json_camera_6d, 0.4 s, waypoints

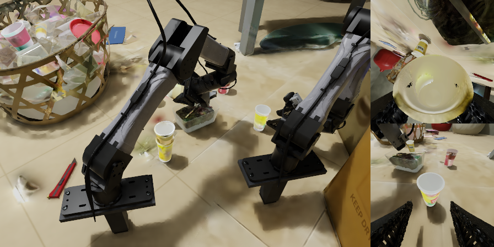R 326 -19 889, -66 -12 74, 68 -52 52, 73. L -27 -112 904, -74 16 65, -16 90 -41, 63. Camera 679, 0 -73 -69
{"right": {"position": [0.326, -0.019, 0.889], "rotation": [-0.320, -0.846, -0.427, 0.676, -0.520, 0.523], "gripper": 0.073}, "left": {"position": [-0.027, -0.112, 0.904], "rotation": [0.656, 0.403, 0.638, -0.159, 0.900, -0.405], "gripper": 0.063}}

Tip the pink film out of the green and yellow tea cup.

{"right": {"position": [0.323, -0.023, 0.884], "rotation": [-0.257, -0.844, -0.470, 0.674, -0.505, 0.539], "gripper": 0.073}, "left": {"position": [-0.033, -0.109, 0.903], "rotation": [0.600, 0.454, 0.658, -0.199, 0.882, -0.427], "gripper": 0.062}}
